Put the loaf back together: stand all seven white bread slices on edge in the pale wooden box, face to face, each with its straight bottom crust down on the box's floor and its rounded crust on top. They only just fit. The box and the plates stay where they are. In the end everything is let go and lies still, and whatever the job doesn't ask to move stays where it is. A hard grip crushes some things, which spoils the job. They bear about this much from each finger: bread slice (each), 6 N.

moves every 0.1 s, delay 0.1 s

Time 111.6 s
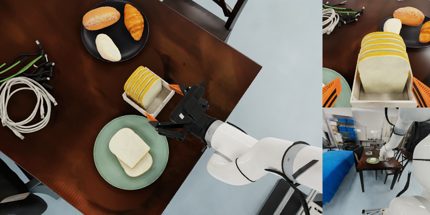C576 R495827341429546553561501579119

R480480480489498487500
R476482481488498487500
R473482484489499487500
R472486484489499487500
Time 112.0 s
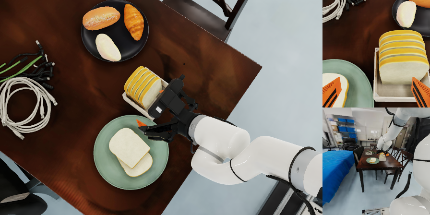C576 R488821333440568542560503580119

R471488482489498487500
R473491482489499487500
R475494481489500487500
R479501482489499486500
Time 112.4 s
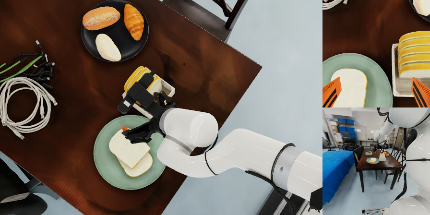C576 R479819326455585528560505580119

R482506483489499486500
R487514484490500486500
R489518483491501486500
R493524481491501485500
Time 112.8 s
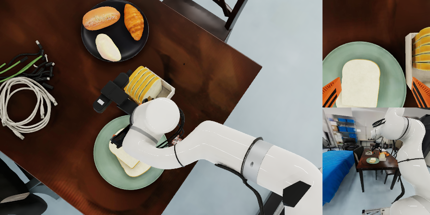C576 R473823319474595514562505579119

R495525482492501487500
R497519487495501491500
R497514488497501493500
R498512488497501494500
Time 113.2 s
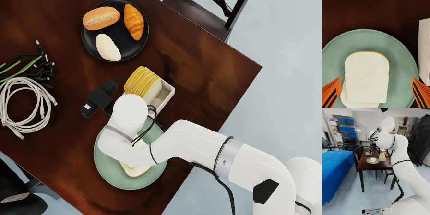C576 R472832312490599505564503577119

R498512489498501495500
R499510491498501496500
R500507491498500497500
R501506493499500497500
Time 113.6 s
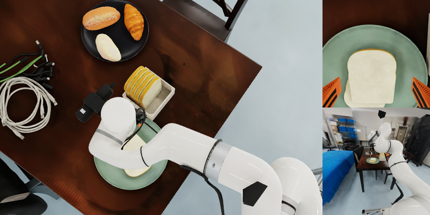C576 R470837309496600502565501576119

R501504493499500497500
R501505493499500497500
R501504494
R501504494499500498500
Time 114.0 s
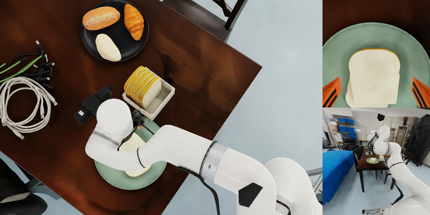C576 R470839307498600501566500575119

R502504495499500497500
R502503495
R501500497
R502498498
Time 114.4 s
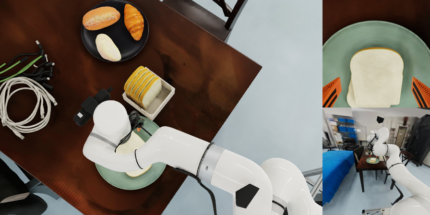C576 R470840306500600500566500575119

R503500498
R504500498
R503500498
R502499498
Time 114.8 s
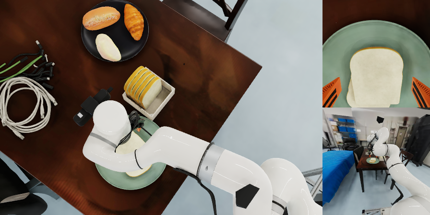C576 R470840306500600500566500575119

hold
hold
hold
hold
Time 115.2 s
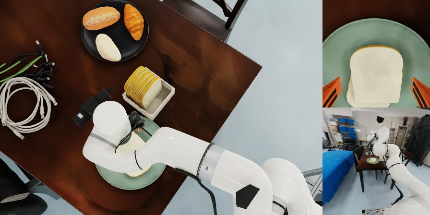C576 R470840305501600500566499575119

R499511501498500499494
R499523503497500499494
R499526504498500499495
R497518504
R496512503
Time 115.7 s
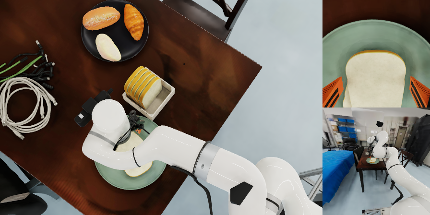C576 R470847306503600498566500575114

R498509502
R498504502500500501482
R499502501500500501482
R498500502500500501488
